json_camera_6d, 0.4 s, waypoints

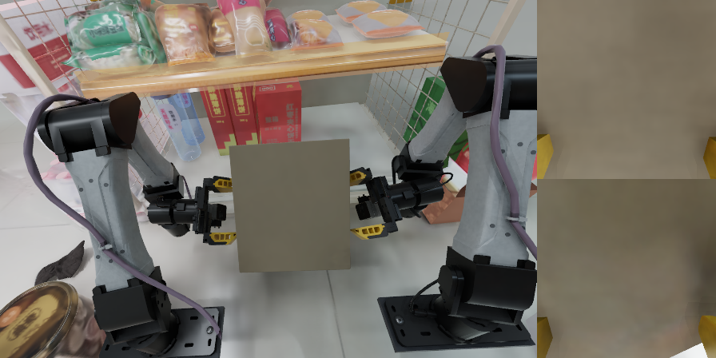R 178 62 497, -98 21 3, 19 93 -31, 93. L -74 73 512, 100 -1 -4, 0 -95 30, 94. Camera 481, -9 -71 -70
{"right": {"position": [0.178, 0.062, 0.497], "rotation": [0.093, 0.294, 0.951, 0.190, 0.933, -0.307], "gripper": 0.093}, "left": {"position": [-0.074, 0.073, 0.512], "rotation": [0.037, 0.301, 0.953, 0.003, -0.954, 0.301], "gripper": 0.094}}

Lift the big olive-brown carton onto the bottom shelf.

{"right": {"position": [0.134, 0.011, 0.501], "rotation": [0.066, 0.306, 0.950, 0.232, 0.921, -0.313], "gripper": 0.094}, "left": {"position": [-0.039, 0.018, 0.509], "rotation": [0.076, 0.292, 0.953, 0.077, -0.955, 0.287], "gripper": 0.094}}
